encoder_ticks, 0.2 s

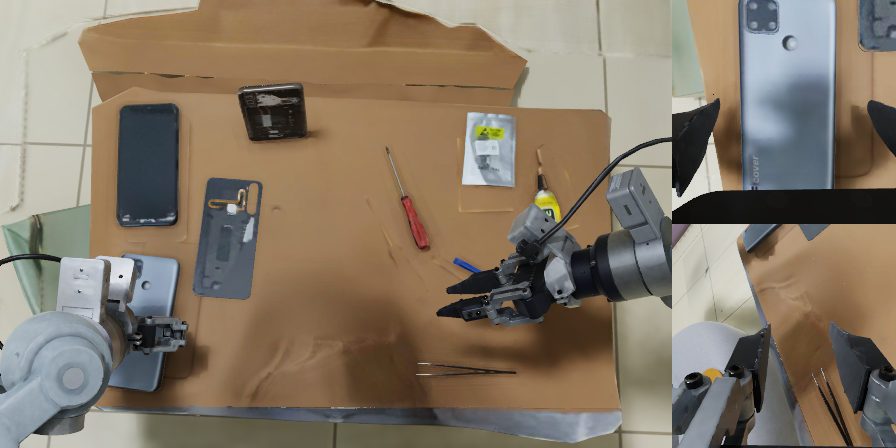R joints -34 23 -15 103 63 -40 -47, 362 -120 143, 0 82 -57, 72 -40 -57, 37. L joints 31 -24 28 -119 -107 39 -53, 392 240 37, 34 -7 -94, -18 -98 0, 92. Camera 121 22 1224, 30 -2 -95, -7 -100 0
1667,2308,1873,3216,2764,1588,1513,37,2396,1778,2364,690,828,2487,1445,92

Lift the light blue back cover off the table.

1667,2308,1872,3216,2764,1588,1513,36,2394,1770,2366,701,834,2489,1449,92
